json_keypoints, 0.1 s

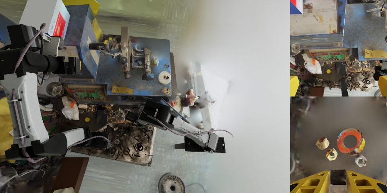R 179 29 17, 33 -3 -94, -2 -100 2, 17. L 272 347 573, 48 -3 -88, -2 -100 2, 94. Camera -39 12 1132, 32 1 -95, 4 -100 1
{"right": {"points": [139.3, 32.3, 130.5, 179.1, 47.7, 16.9, 178.3, 10.5, 17.6]}, "left": {"points": [214.7, 350.3, 678.9, 270.5, 289.9, 574.6, 273.0, 403.9, 572.3]}}

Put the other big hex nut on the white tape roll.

{"right": {"points": [139.9, 34.7, 134.4, 179.9, 48.5, 21.0, 179.3, 16.9, 21.4]}, "left": {"points": [214.7, 350.4, 679.1, 270.6, 290.1, 574.7, 273.1, 404.0, 572.5]}}
